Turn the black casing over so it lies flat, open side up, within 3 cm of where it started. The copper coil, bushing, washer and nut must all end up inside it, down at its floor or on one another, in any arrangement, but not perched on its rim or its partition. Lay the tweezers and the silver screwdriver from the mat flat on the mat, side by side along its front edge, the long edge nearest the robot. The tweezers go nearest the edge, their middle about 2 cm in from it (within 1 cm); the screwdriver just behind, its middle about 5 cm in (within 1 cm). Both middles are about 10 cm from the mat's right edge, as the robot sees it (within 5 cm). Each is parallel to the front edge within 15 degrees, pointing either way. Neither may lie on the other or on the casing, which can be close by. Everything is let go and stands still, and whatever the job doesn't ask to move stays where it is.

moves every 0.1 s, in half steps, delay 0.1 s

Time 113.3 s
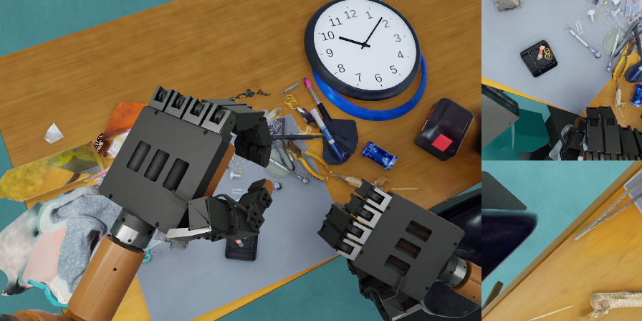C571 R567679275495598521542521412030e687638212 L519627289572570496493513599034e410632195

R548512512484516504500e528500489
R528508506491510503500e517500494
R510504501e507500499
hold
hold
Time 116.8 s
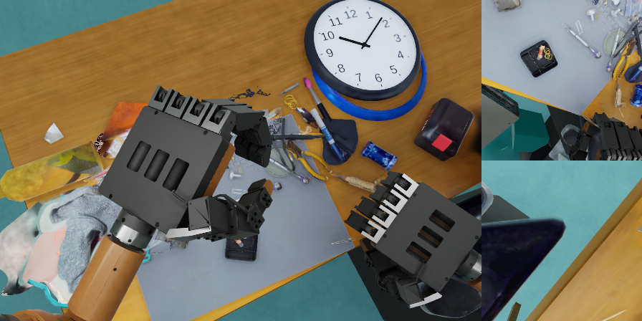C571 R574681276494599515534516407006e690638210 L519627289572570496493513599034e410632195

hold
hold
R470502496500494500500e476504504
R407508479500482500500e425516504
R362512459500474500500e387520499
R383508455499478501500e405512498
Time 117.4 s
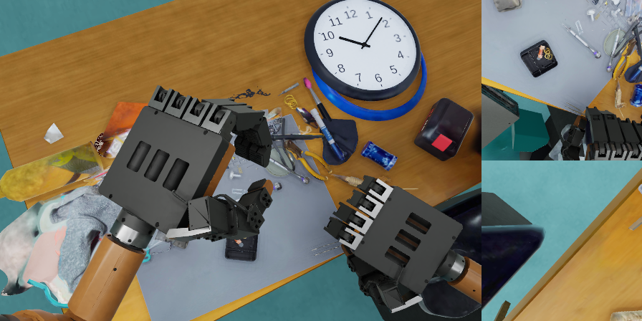C571 R557683272494599515545516412006e682639210 L519627289572570496493513599034e410632195

R446502477499492501500e459504498
R489498497
hold
hold
hold
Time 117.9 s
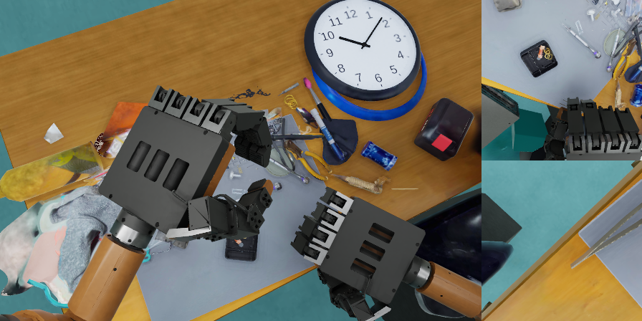C571 R550683269492599514548516414006e672641209 L519627289572570496493513599034e410632195

R500510500
R500518500
R500518497
R499518499
R500512500
R499504499
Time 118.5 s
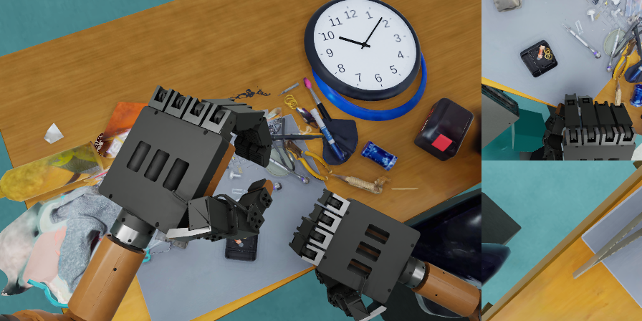C571 R550687269492599514548516414006e670644205 L519627289572570496493513599034e410632195

R500500500500500500508
R500498500500500500508
R500496500500500500510
R500494500500500500507
R500490500
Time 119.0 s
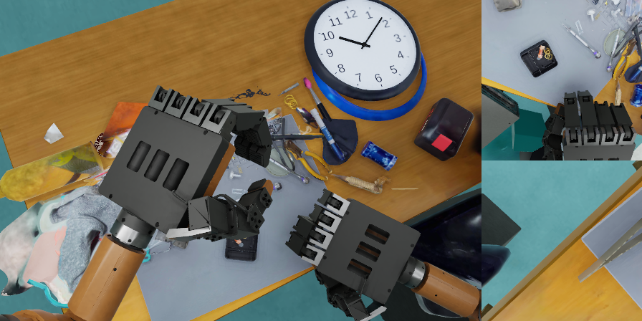C571 R550686269492599514548516414022e670643206 L519627289572570496493513599034e410632195

R500484500
R501478501500498500524
R501474501500498500524
R501472501501500499507
R501472501
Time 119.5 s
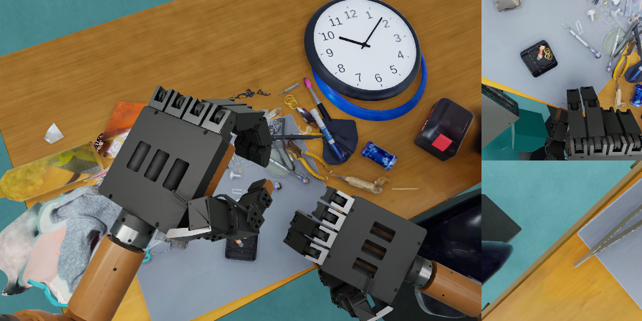C571 R550681269492599513548515414046e674639212 L519627289572570496493513599034e410632195

R501480501
R500484500500500500536
R500482500500500500536
R501490501500500500512
hold
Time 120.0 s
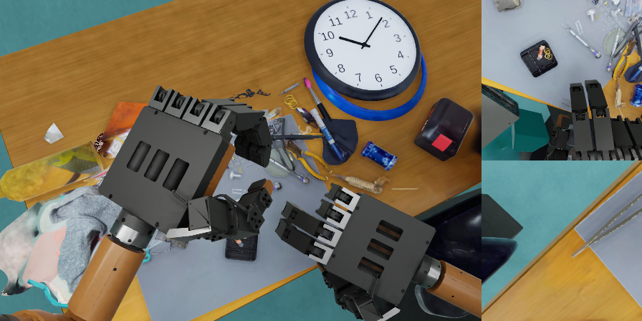C571 R550676269492599513548515414082e676634219 L519627289572570496493513599034e410632195

hold
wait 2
R507504504500502500495
R514506509500504500495
R517508509500506500489
R518508507500506500489
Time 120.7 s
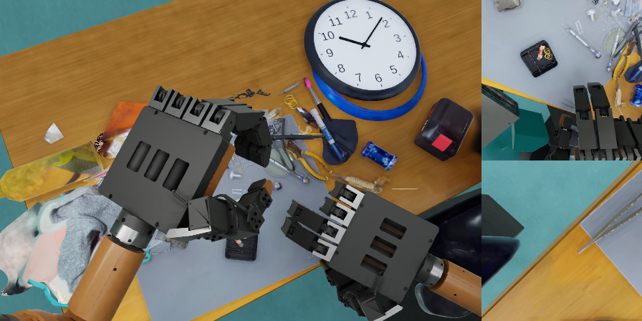C571 R553677270493599514546515412067e678634218 L519627289572570496493513599034e410632195

R511506503500502500489
R508504503500502500489
R511506506500504500489
R511506506500504500489
R510504504500504500489
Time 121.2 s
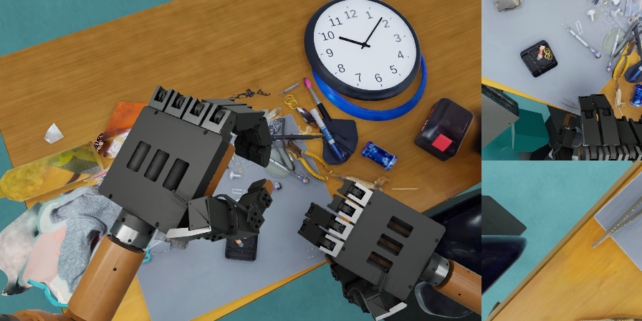C571 R556679272493599514543515411044e679636216 L519627289572570496493513599034e410632195

R510504504500502500489
R510506504500502500495
R510504504
R506504503
R506504503500502500500
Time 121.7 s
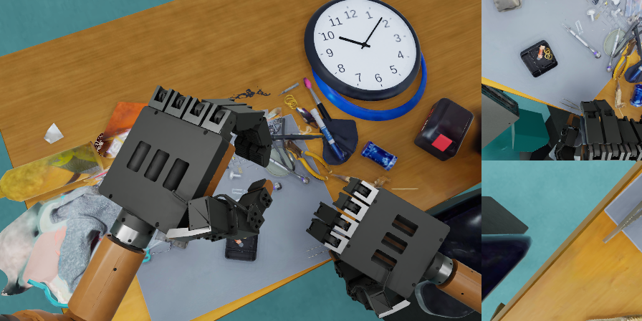C571 R558680273493599514541515410031e681637214 L519627289572570496493513599034e410632195

R506502503
R506502503500502500500
R506502503
R504502501
R504502501500502500500
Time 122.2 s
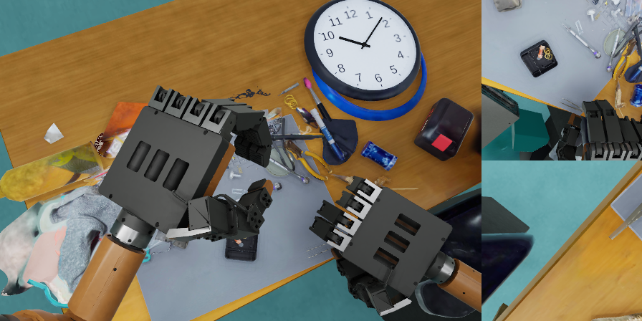C571 R560680273494599514540515410031e681637214 L519627289572570496493513599034e410632195

R504502501
R504502501
R504502501
R504502501500502500500
R504502501
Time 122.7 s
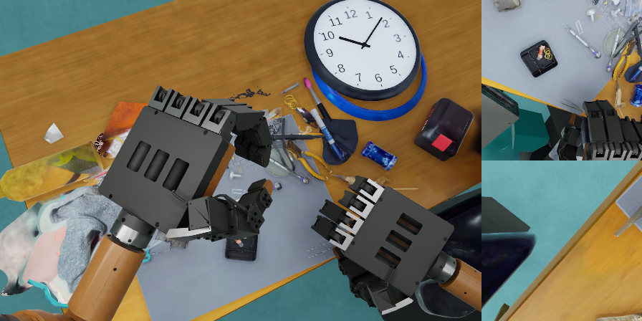C571 R561681274494599514539515409031e682638213 L519627289572570496493513599034e410632195

R504502501
R503502503
R503502503500502500500
R504502501
hold
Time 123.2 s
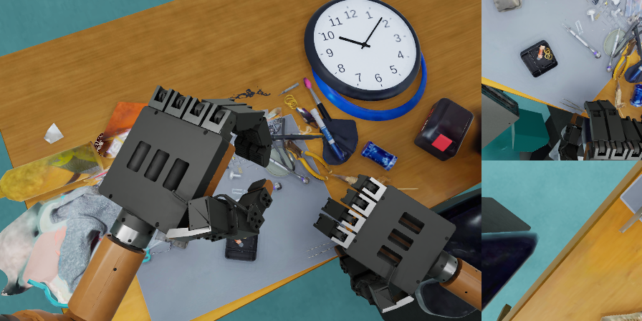C571 R562681274494599514538515409031e682638212 L519627289572570496493513599034e410632195

hold
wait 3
R500508500
R500516500
R500512500
R500510500
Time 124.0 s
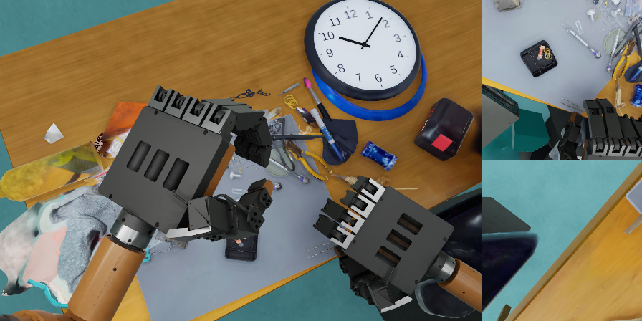C571 R562683274494599514538515409031e681640210 L519627289572570496493513599034e410632195

R500514500
R499512499
R499510499
R500510500
R500508500
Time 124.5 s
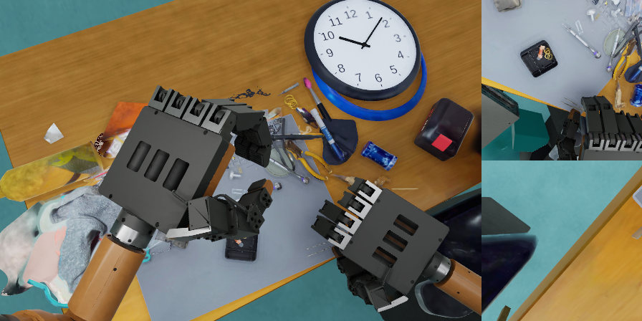C571 R562686274494599514538516409031e679643207 L519627289572570496493513599034e410632195

R500506500500502500495
R500504500500500500495
R500506500500500500492
R500508500500500500495
R500506497500500500493
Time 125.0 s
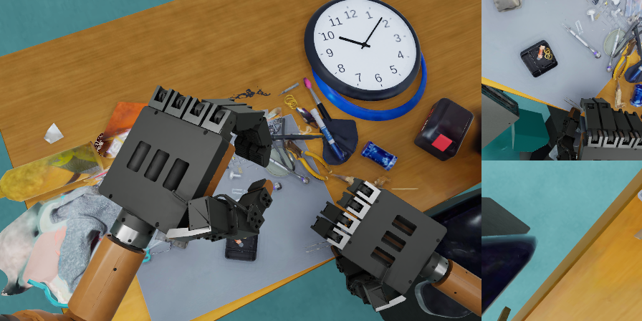C571 R562688275494599514538516409019e678644204 L519627289572570496493513599034e410632195

R501504499500500500495
R500502500500500500494
R500500500500500500495
hold
hold
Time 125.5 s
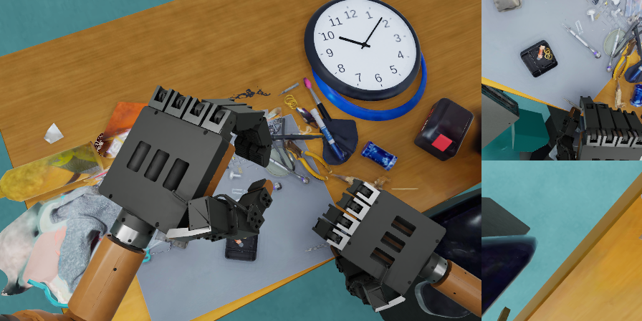C571 R562688274494599514538516409007e678645203 L519627289572570496493513599034e410632195

hold
hold
hold
R500494500
R500488500
R500486500
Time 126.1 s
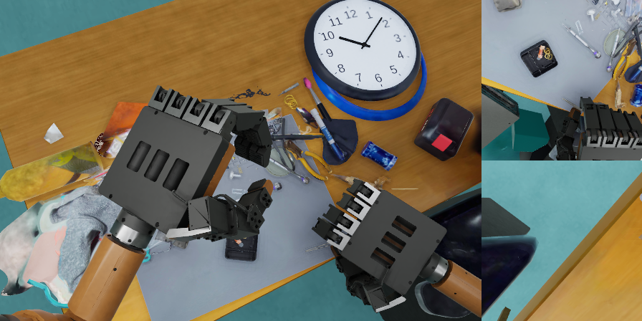C571 R562687274494599514538516409006e678644204 L519627289572570496493513599034e410632195

R500484500
R500490503
hold
hold
hold
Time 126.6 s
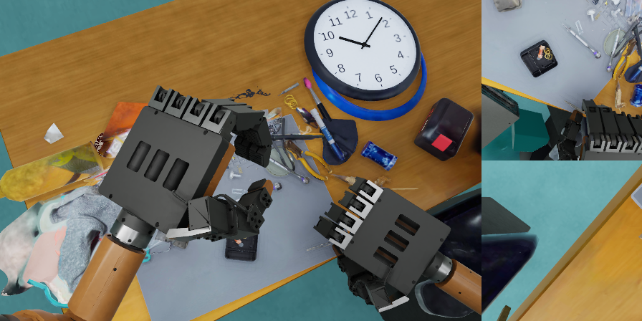C571 R562685274494599514538516409006e680642208 L519627289572570496493513599034e410632195

hold
R489500494500498500500
R477500488500494500500
R480500491
R482500493500496500500
R477500488500494500500
R480500491
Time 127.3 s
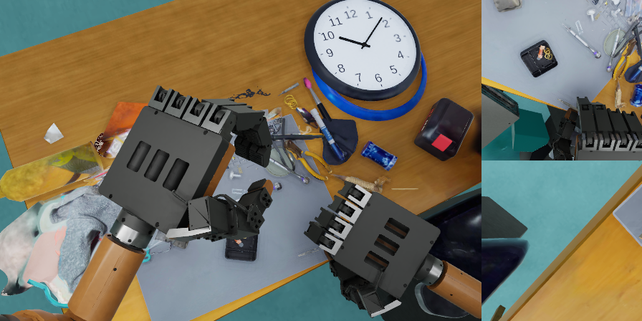C571 R556685272493599514542516411006e676642208 L519627289572570496493513599034e410632195

R480500491500494500500
R476500490500492500500
R482498493
R482504493
R480510491
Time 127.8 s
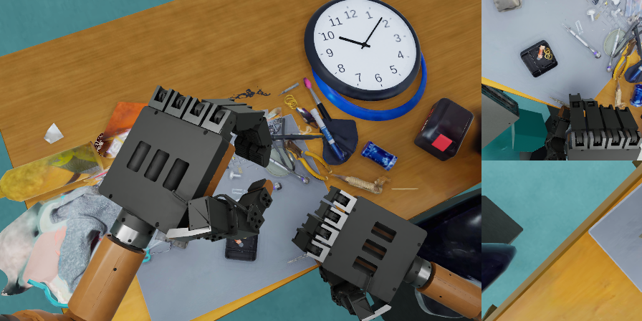C571 R551685270493599514545516412006e672643207 L519627289572570496493513599034e410632195

R487510493
R497508497
R500504500
R500502500
R500500500500498500508
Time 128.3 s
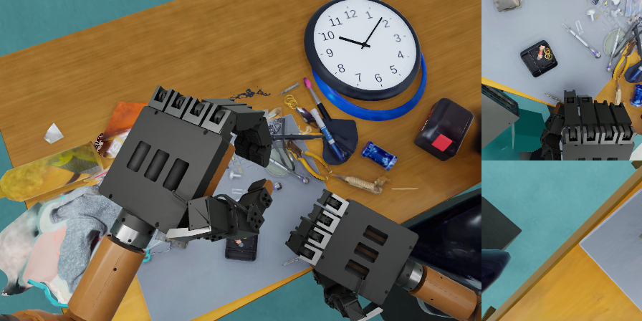C571 R550687269493599514545516412006e669644205 L519627289572570496493513599034e410632195

R500500500500498500508
R500498500500500500509
R500494500500500500506
R500488500
R500484500
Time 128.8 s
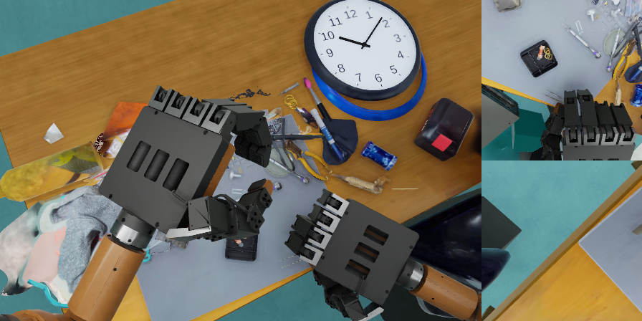C571 R550686269492599514546516413022e670642207 L519627289572570496493513599034e410632195

R501478501501500499524
R501474501500500500524
R501474501500500500507
R500472500
R500480500
